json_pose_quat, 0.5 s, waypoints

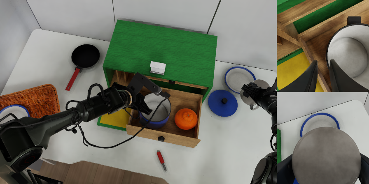R 488 -414 151, 67 -2 -74, -24 -95 -20, 80. L 372 22 166, 48 -26 -84, -49 -87 -1, 17. Camera 12 -48 990, 42 8 -91, 20 -98 0
{"right": {"position": [0.488, -0.414, 0.151], "rotation": [0.049, -0.920, 0.149, -0.359], "gripper": 0.080}, "left": {"position": [0.372, 0.022, 0.166], "rotation": [0.066, 0.928, -0.242, 0.273], "gripper": 0.017}}

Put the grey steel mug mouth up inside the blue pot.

{"right": {"position": [0.434, -0.323, 0.249], "rotation": [0.231, -0.895, 0.207, -0.320], "gripper": 0.065}, "left": {"position": [0.295, 0.101, 0.189], "rotation": [0.181, 0.959, -0.118, 0.182], "gripper": 0.018}}
